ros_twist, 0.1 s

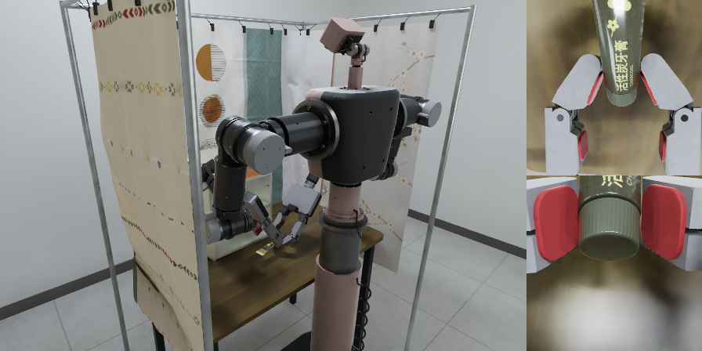R 301 5 55, -5 66 -75, 100 8 0, 23. L 296 74 106, 0 -50 -87, 100 0 -1, 106. Camera -596 848 805, 72 -60 -34, -64 -77 0

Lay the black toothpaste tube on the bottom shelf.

right_twist: {linear: {x: 0.000, y: 0.000, z: 0.000}, angular: {x: 0.00, y: 0.00, z: 0.00}}
right_gripper: {position: 0.022}
left_twist: {linear: {x: 0.025, y: -0.036, z: 0.077}, angular: {x: 0.00, y: 0.00, z: 0.00}}
left_gripper: {position: 0.106}
